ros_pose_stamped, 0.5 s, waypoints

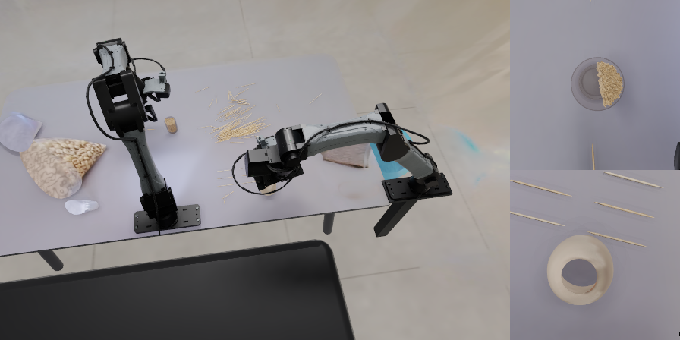R 48 68 112, 32 8 -94, 26 -97 1, 90. L 355 412 114, -6 -37 -93, -99 12 2, 84. Camera -468 199 1037, 50 -7 -86, -14 -99 0
right_pose: {position: {x: 0.0480, y: 0.0682, z: 0.1118}, orientation: {x: -0.977, y: -0.129, z: -0.168, w: 0.017}}
right_gripper: {position: 0.0897}
left_pose: {position: {x: 0.3553, y: 0.4123, z: 0.1140}, orientation: {x: 0.651, y: -0.734, z: 0.121, w: 0.151}}
left_gripper: {position: 0.0843}

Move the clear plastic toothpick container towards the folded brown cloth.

right_pose: {position: {x: 0.0490, y: 0.0701, z: 0.0699}, orientation: {x: -0.977, y: -0.129, z: -0.171, w: 0.016}}
right_gripper: {position: 0.0887}
left_pose: {position: {x: 0.3418, y: 0.3863, z: 0.0570}, orientation: {x: 0.657, y: -0.730, z: 0.120, w: 0.147}}
left_gripper: {position: 0.0840}
